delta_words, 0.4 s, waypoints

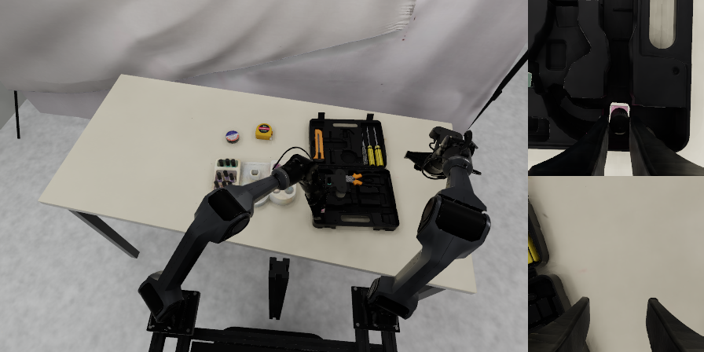R 491 825 513, 18 93 33, 89 0 -46, 40. L 168 899 435, 34 94 -1, -4 0 -100, 14. Camera 962, -1 86 51, 100 2 0

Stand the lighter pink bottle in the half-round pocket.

R right 0 tipaway 0 open 1 L left 3 up 50 near 2 tipaway 2 ccw 3 tipright 2 close 14
